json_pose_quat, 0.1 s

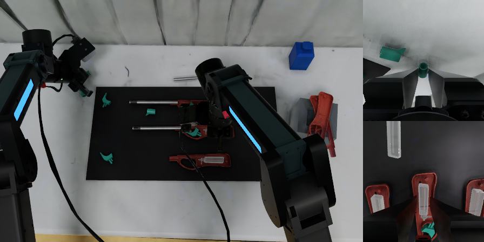R 447 -71 22, 1 -2 -100, -100 2 -1, 20. L 596 303 14, 42 -26 -87, 67 73 10, 14. Camera 140 -6 853, 36 4 -93, 4 -100 -2
{"right": {"position": [0.447, -0.071, 0.022], "rotation": [0.006, 0.700, -0.714, 0.011], "gripper": 0.020}, "left": {"position": [0.596, 0.303, 0.014], "rotation": [0.255, 0.362, 0.896, -0.045], "gripper": 0.014}}

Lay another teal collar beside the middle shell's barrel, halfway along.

{"right": {"position": [0.447, -0.070, 0.023], "rotation": [0.007, 0.700, -0.714, 0.012], "gripper": 0.028}, "left": {"position": [0.597, 0.302, 0.014], "gripper": 0.004}}
